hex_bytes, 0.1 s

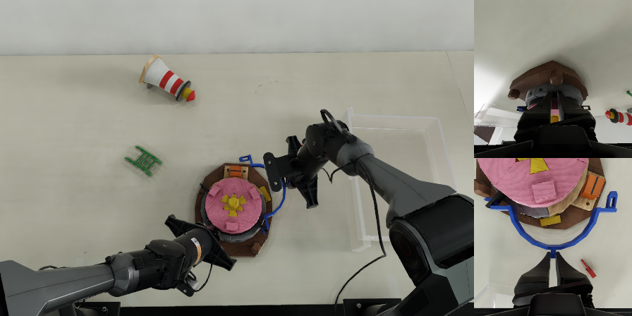R 129 774 293, -14 99 -1, -21 -2 98, 9. L -54 775 172, 29 86 41, -82 0 58, 9. Camera 834, 0 91 42, 100 0 0

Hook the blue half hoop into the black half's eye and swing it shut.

82C82D80581B7FC792FFF800800800800800800EAC
